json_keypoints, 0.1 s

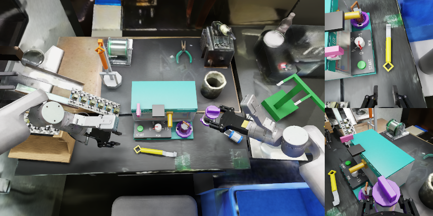R 440 -206 160, 52 74 -43, 82 -57 1, 46. L 382 131 97, -4 -63 -78, -99 12 -4, 30. Camera 150 -1 865, 41 -4 -91, -3 -100 3
{"right": {"points": [377.3, -294.0, 212.1, 412.7, -186.6, 160.1, 467.0, -224.6, 160.7]}, "left": {"points": [386.5, 205.6, 190.9, 357.2, 133.4, 96.4, 406.5, 127.6, 98.6]}}

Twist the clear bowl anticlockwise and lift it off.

{"right": {"points": [387.6, -299.5, 184.2, 434.5, -197.4, 133.8, 477.7, -232.2, 133.8]}, "left": {"points": [377.9, 177.9, 167.2, 345.3, 102.0, 76.7, 394.1, 96.0, 77.5]}}
